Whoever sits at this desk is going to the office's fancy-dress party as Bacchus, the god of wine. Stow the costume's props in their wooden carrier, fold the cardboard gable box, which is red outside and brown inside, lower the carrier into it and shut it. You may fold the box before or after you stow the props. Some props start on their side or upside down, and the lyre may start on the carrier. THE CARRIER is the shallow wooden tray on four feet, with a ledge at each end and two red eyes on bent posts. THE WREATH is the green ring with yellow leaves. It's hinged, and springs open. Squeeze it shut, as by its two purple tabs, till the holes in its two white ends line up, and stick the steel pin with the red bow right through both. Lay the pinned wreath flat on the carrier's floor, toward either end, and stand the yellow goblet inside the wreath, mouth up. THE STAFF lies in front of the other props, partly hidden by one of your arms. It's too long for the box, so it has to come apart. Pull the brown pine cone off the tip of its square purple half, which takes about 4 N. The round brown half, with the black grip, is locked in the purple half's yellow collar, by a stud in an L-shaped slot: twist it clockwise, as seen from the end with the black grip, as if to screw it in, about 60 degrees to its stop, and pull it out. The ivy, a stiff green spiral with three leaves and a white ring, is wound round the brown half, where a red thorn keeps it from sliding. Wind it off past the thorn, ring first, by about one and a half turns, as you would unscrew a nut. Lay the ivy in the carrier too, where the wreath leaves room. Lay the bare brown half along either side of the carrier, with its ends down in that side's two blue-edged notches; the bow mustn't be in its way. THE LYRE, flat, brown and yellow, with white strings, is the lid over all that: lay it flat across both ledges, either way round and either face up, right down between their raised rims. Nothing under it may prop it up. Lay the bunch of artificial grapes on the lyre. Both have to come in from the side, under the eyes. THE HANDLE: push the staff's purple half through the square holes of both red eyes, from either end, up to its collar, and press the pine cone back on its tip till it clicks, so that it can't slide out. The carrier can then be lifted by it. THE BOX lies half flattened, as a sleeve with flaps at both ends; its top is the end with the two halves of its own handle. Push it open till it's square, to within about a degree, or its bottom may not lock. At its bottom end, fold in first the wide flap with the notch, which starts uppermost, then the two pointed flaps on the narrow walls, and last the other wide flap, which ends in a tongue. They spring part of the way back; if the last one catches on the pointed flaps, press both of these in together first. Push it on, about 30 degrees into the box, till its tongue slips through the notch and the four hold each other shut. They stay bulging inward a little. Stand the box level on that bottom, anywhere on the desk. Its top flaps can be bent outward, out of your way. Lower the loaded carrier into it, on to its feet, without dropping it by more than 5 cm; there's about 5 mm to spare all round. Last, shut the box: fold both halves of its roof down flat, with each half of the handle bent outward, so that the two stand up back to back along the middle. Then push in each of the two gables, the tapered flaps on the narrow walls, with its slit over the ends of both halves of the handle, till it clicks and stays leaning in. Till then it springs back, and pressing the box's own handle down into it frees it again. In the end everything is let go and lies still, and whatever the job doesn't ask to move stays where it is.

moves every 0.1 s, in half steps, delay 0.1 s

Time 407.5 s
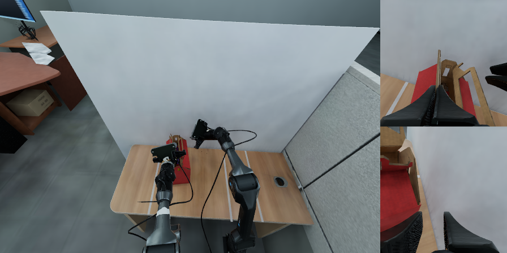C547 R502681401439563549535466587025 L474672372500538592595471512003

R502506502 L500504500
R502504502
R502504500
hold
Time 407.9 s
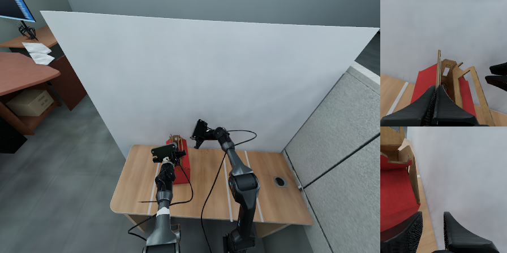C547 R502681401439563549535467587025 L474672372500538592595472512003

hold
hold
hold
hold
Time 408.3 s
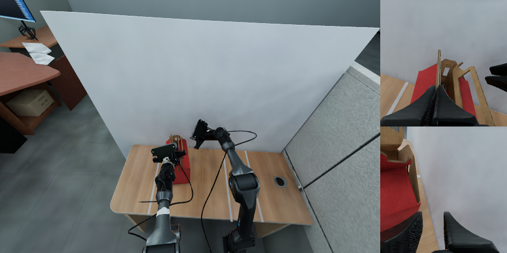C547 R502681401439563548536468587025 L474672372500538592595472512003

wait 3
L500502500498500500540
L500502500498500500540
L502492500502498500540
L500478502506498500540
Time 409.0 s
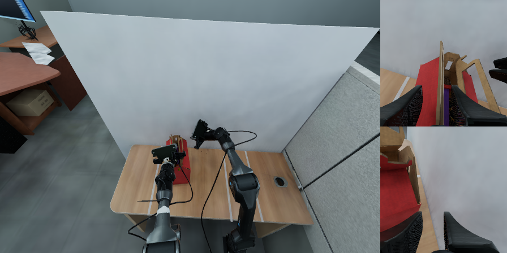C547 R502681401439563548536468587025 L474675371500542591595472512048

L500476502508498499540
L500476502508498499534
L500478502508500499518
L500480502506500500506
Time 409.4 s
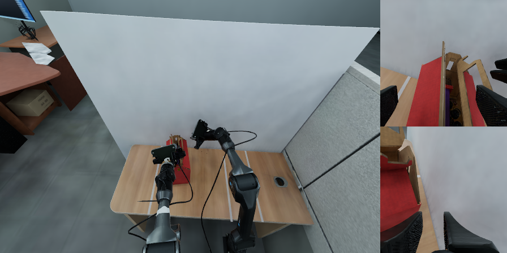C547 R502681401439563548536468587025 L474675371500541591595472513097

L500486502
L500490502
hold
L500484476
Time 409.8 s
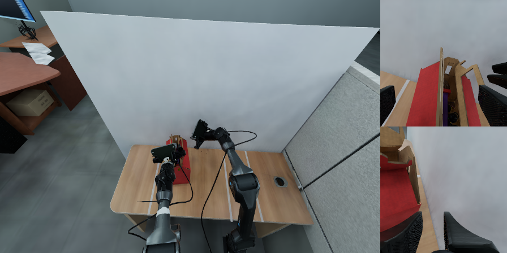C547 R502681401439563548536468587025 L474673372500540592595472513098

L501470454
L509454449488500505500
L513450457479502511500
L518460463467500518500
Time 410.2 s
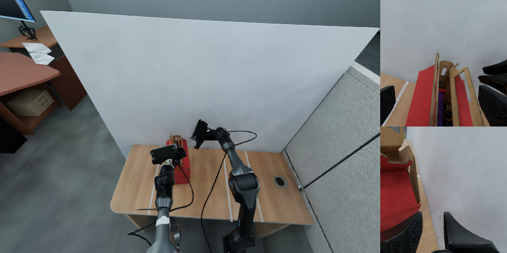C547 R502681401439563548536468587025 L476664366500541591596474511098

L519476461461500523500
L519498461459500523500
L514510463461498521500
L510518473467498516500
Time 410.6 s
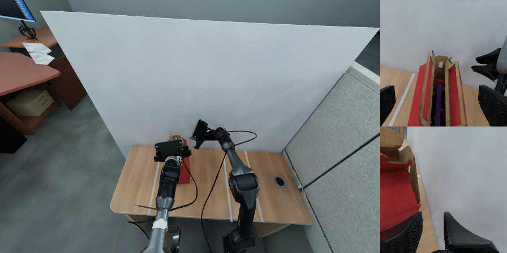C547 R502681401439563548536468587025 L480658360497555584598487512098

L507526480473496514500
L505528486477498512500
L503528488481498511500
L503526490483498511500
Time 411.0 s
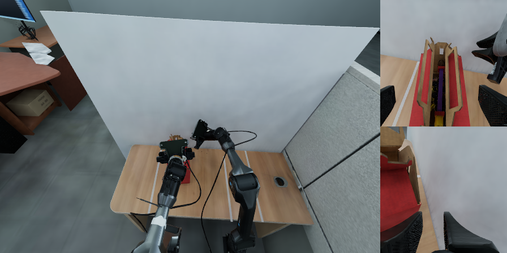C547 R502681401439563548536468587025 L483660357494563577599494512098

L503526490483498511500
L501526490483498511500
L499522492485496509500
L496518494488496505500
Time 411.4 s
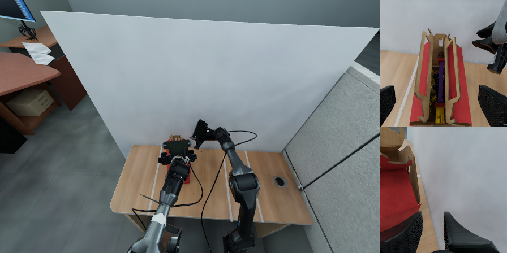C547 R502681401439563548536468587025 L484662355492568573599499511098

L494514498492496505500
L494512500494496504500
L494512500494496502500
L494512500494496502500
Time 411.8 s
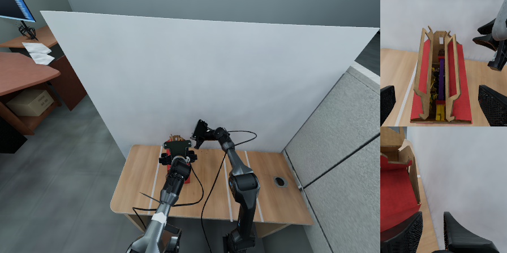C547 R502681401439563548536468587025 L484662355491568572599500512098

L494510500
L496506500
L496502500
hold
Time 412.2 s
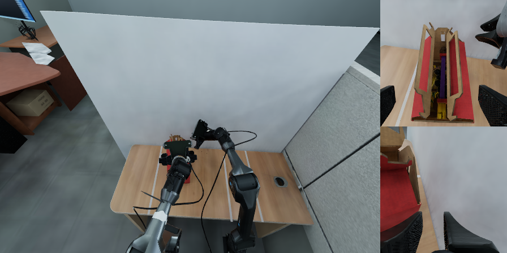C547 R502681401439563548536468587025 L484663355490570571599501513098

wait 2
L501520508496502500500
L499538516492502499500
L502554524488502499500
L506564526486504497500
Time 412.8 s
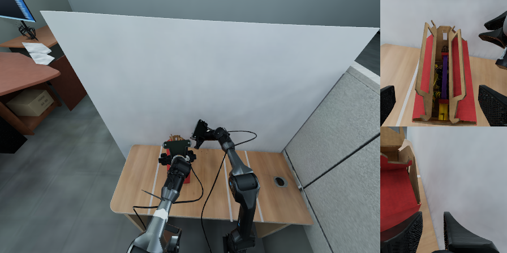C547 R502681401439563548536468587025 L483667357489572568599501514098

L508564524488506497500
L505556522490506497500
L505546518494504496500
L507530512496504496500
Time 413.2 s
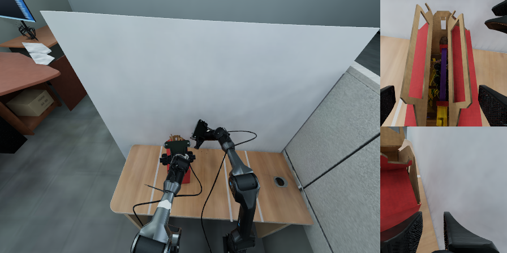C547 R502681401439563548536468587025 L483675360490576564599502513098

L507526510
L505522510
L505524510
L505524510
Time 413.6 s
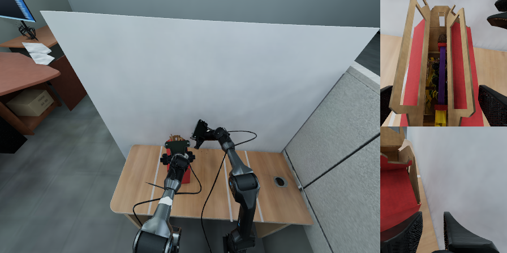C547 R502681401439563548536468587025 L483678362491577563599501513098

L505524510
L505524510
L505520508
L504516504
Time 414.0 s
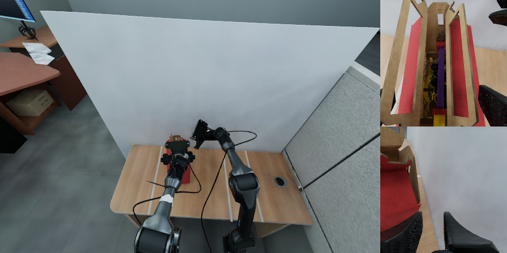C547 R502681401439563548536468587025 L483681364492577563599501512098

L502510502
L502508500
L502508500
L502508500
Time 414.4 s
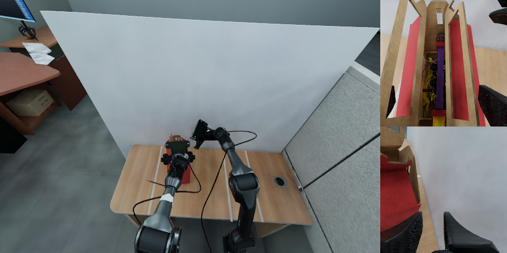C547 R502681401439563548536468587025 L483681364492577563599501512098

L502506498
L502504498
hold
hold
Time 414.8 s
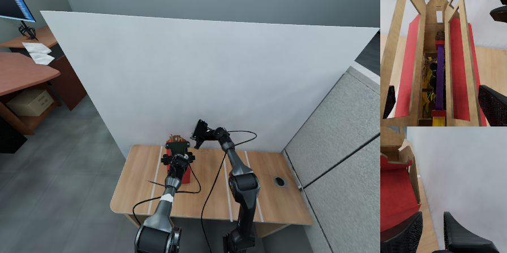C547 R502681401439563548536468587025 L483682364492577563599501511098

hold
L500506500492500499495
L500512498484500497495
L502514498478500497492
L502514498474500498492
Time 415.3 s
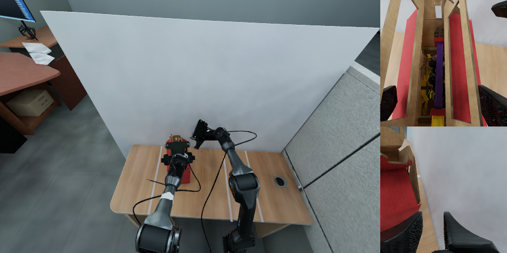C547 R502681401439563548536468587025 L484684364493581558599500511091

L500512498474500498492
L500514496474500498492
L502516496476500498492
L502518494476500498492
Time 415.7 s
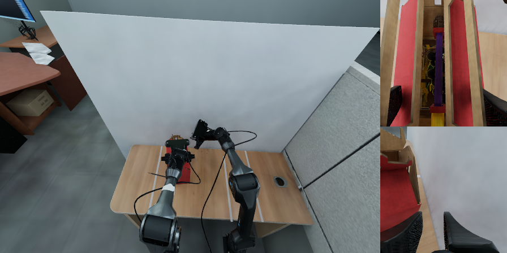C547 R502681401439563548536468587025 L483686364494588547599500511079

L502514494482500497492
L502514494488500499492
L502516494490500501492
L500516494492500501492
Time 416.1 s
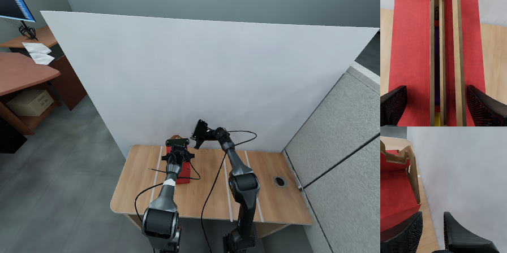C547 R502681401439563548536468587025 L484688364495591542599500511068

L500514494492500501492
L500510494494500500492
L500510494494500500492
L498510494494498500492
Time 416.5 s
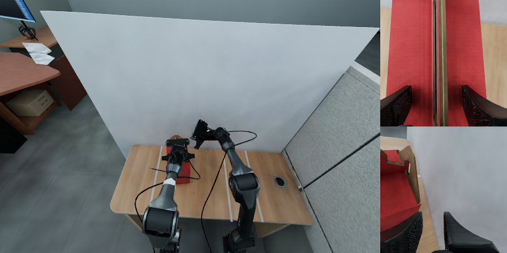C547 R502681401439563548536468587025 L484689364496591542599500511056

L498508494494498500492
L498508494496498500492
L500506494496500500492
L500504494496500500492
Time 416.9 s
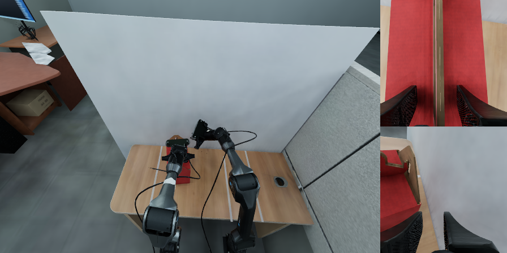C547 R502681401439563548536468587025 L484689364495591540599500511044

L500502496498500500492
L500502498498500500492
L500500500500500500492
L500498500500500500492
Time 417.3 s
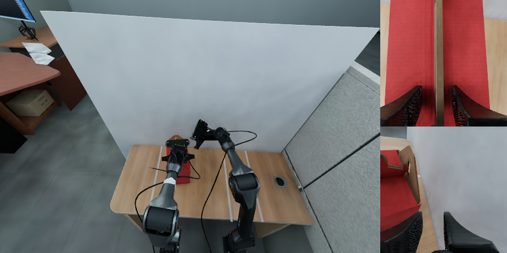C547 R502681401439563548536468587025 L484690363495592539599500511033

L500498500502500500492
L500498502502500500492
L500498502502500500492
L500498502502500500492
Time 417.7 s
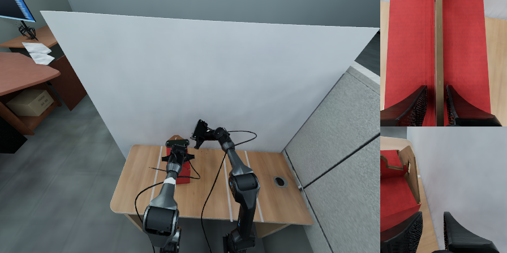C547 R502681401439563548536468587025 L484690363495592538599500511021

L500498502502500500492
L500496502502500500492
L500496502502500500494
L500498502502500500495
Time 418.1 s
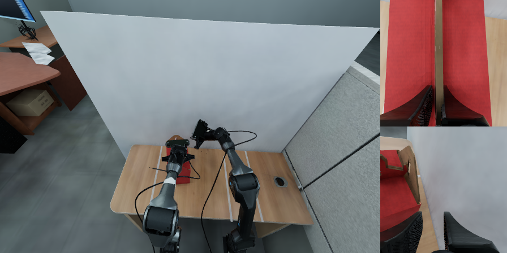C547 R502681401439563548536468587025 L484690363495592538599500511010

L500498502502500500495
L500498502502500500495
L502496502502500500495
hold
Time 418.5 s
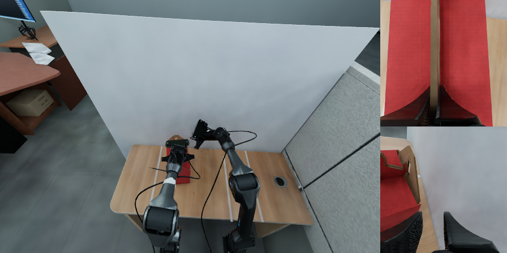C547 R502681401439563548536468587025 L483690363495592538599500512006

hold
R500500502500500498474 L500498502502502500526
R500500502500500498474 L500498502502500500526
R500500500500500498488 L500498502500500500518
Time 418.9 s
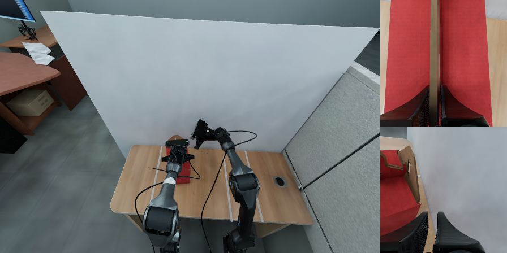C547 R503682401439563548536467587000 L484690363495592539599500512028

hold
hold
hold
hold
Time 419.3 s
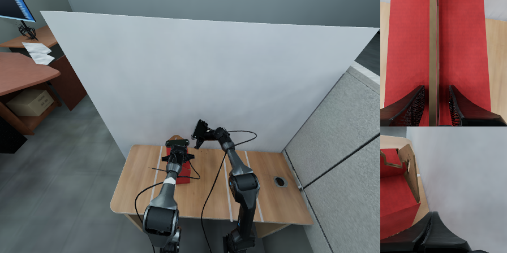C547 R503682401440563549536467587000 L484690363495592539599500512030

L501470490510500501500
L501442484520500503500
R478504505 L502420476528500504500
R457508509500500502500 L502416472530498506500
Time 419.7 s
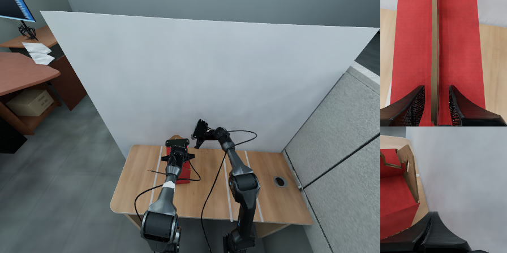C547 R503681401440563549536467587000 L484683362495588548599499511030

R447510510 L501438450526498504500
R449510511 L497462430520498505500
R463508513 L497482426514498503500
R465506512 L497508426514498503500
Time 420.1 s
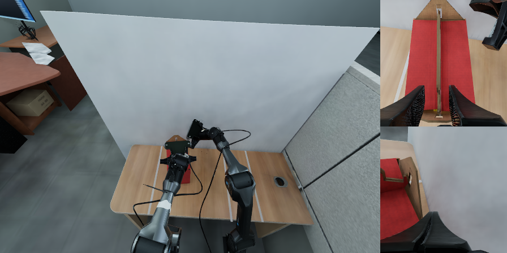C547 R494683402439563548536468588000 L484673352494580560599500511030

R467506512 L499524428516498503500
R471504510 L500528444514498503500
R473504510500500502500 L503534478514498503500
R477504510 L504536502514498503500
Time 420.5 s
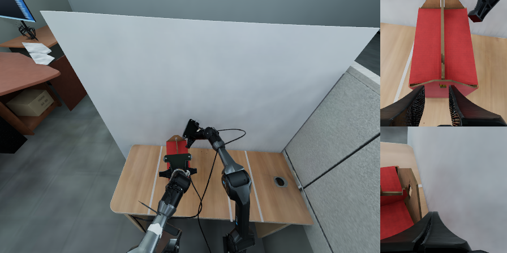C547 R489683404439563548536468588000 L484677342492575565599500512030

R479504509 L507538514514500501500
R480504507 L509532513512502501500
R484504505 L509524511510502499500
R484504505 L507514508508502499500
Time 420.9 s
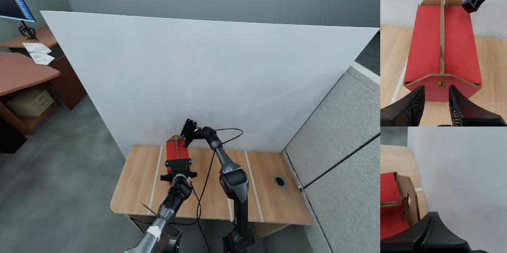C547 R486684404438563548536468588000 L485683343491572569599501513030

R482504507 L504506506
R480502507 L502502504
R480502507 L502500504
R480504507 L502502502
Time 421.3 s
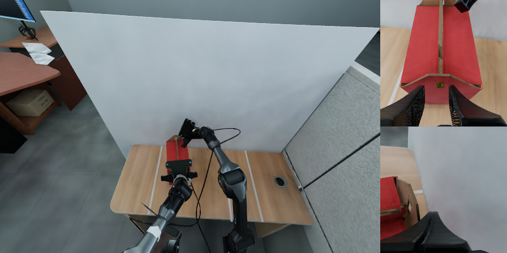C547 R484684405438563547535469588000 L485683344491570570599500512030

R486502507
R492502507
R496500504
R496500504
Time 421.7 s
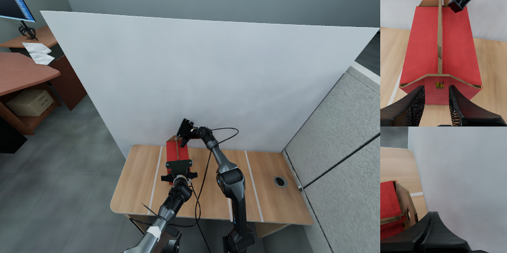C547 R482685405439563547536469588000 L485684344491570571599500512030

R496500504
R498500504
hold
hold
